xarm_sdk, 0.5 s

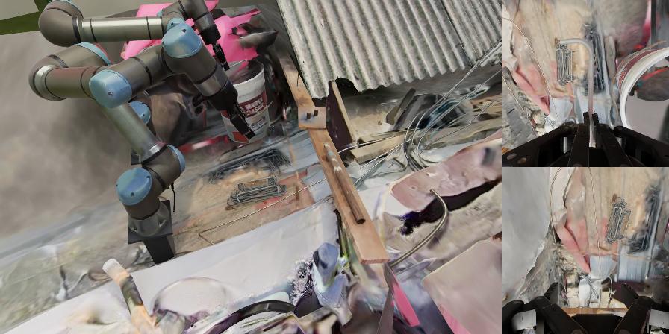R 379 -267 523, 49 1 -87, -1 100 0, 87. L 422 263 449, 36 -31 -88, 16 95 -27, 6. Camera 216 -903 1032, 18 67 -72, 97 -26 0
right.set_servo_cartesian([378.6, -267.2, 522.5, 179.8, 29.5, -179.4])
right.set_gripper_position(848)
left.set_servo_cartesian([421.7, 263.1, 448.6, -162.9, 23.1, 177.0])
left.set_gripper_position(58)

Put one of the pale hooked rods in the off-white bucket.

left.set_servo_cartesian([472.1, 343.5, 407.7, -168.3, 19.2, 178.1])
left.set_gripper_position(4)
